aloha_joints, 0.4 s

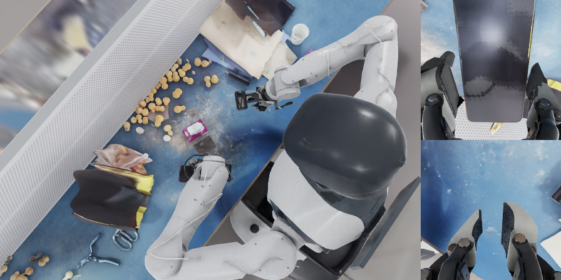R joints -23 -23 3 -130 -23 20 59, 309 -167 120, 24 25 -94, 71 -70 0, 21. L joints 5 -44 22 -121 68 -57 -60, 321 201 92, 24 15 -96, -55 83 -1, 70. Camera 231 215 1411, 9 -12 -99, -79 -62 0
[0.088, -0.762, 0.375, -2.108, 1.179, -0.995, -1.053, 0.58, -0.398, -0.396, 0.059, -2.262, -0.402, 0.353, 1.032, 0.18]

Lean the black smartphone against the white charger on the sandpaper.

[-0.024, -0.945, 0.559, -2.139, 1.444, -1.001, -0.986, 0.24, -0.398, -0.396, 0.059, -2.262, -0.402, 0.353, 1.032, 0.18]
